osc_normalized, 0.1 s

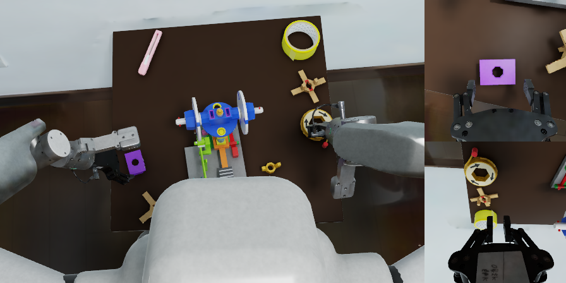R 360 -226 193, 38 5 -92, -12 99 0, 15. L 327 225 63, 12 -48 -87, -97 -26 1, 68. Camera 10 23 1291, 28 -1 -96, -3 -100 0

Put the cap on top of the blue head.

[0.000, 0.000, 0.000, 0.000, 0.000, 0.000, 0.59, 0.012, -0.015, -0.040, 0.000, 0.000, 0.000, -1.00]
